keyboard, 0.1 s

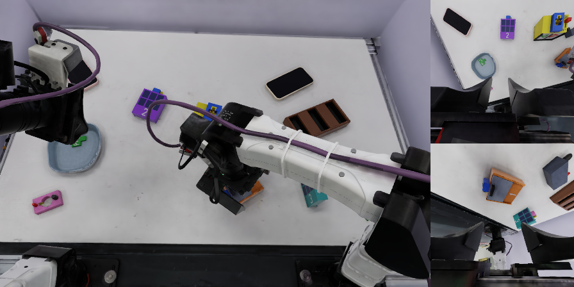R 101 592 183, 20 98 8, 56 -18 81, 95. L -257 461 267, 18 77 62, 95 3 -32, 42. Camera 698, 3 90 44, 100 -3 0

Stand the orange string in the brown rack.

R> a3 f2 w3 k1 q8 l2 L> x1
